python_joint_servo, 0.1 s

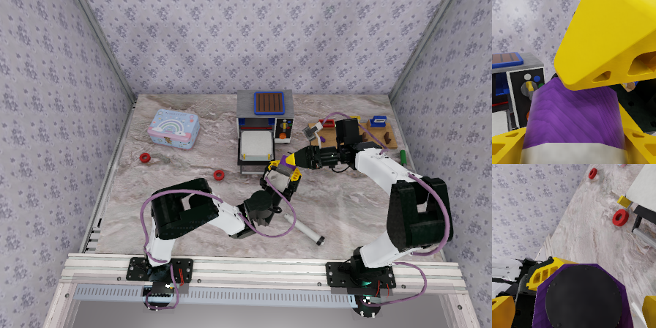R joints 10 89 56 -23 -71 5, 294 -97 183, 2 96 -28, 50 -25 -83, 83. L joints -68 112 44 74 -41 4, 278 -83 169, 89 -44 7, -44 -90 0, 52. Camera -167 13 906, 53 4 -85, 3 -100 -2
right.servo_j([0.171, 1.555, 0.969, -0.394, -1.237, 0.086])
right.gripper.move(0.083)
left.servo_j([-1.180, 1.949, 0.765, 1.289, -0.718, 0.067])
left.gripper.move(0.052)

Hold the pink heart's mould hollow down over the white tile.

right.servo_j([0.184, 1.569, 0.970, -0.387, -1.238, 0.106])
left.gripper.move(0.040)
